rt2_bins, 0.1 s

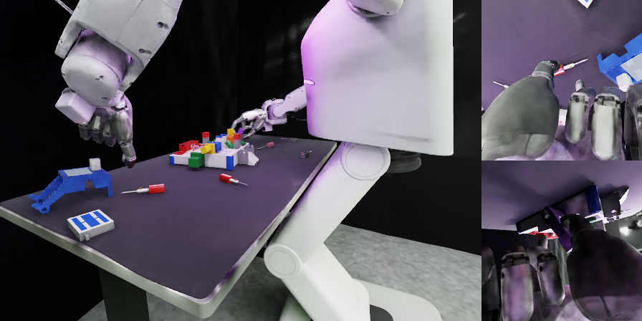R 486 -153 70, 16 62 -77, -92 -19 -35, 35, tips -41 -72 200, -37 -115 199, -18 -75 99, 1 -78 90, 19 -87 80. L 449 437 100, 0 5 -100, 90 -44 -2, 44, tips -48 70 199, -46 123 200, -17 75 101, 3 76 93, 21 82 84. Camera -30 775 243, 47 -85 -26, -88 -48 0

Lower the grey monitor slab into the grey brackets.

0 128 128 128 128 128 128 152 128 128 128 128 128 128 128 128 128 128 128 128 128 128 128 126 138 120 131 125 135 131 128 128 128 128 128 128 128 128 128 128 128 128 128 128 128
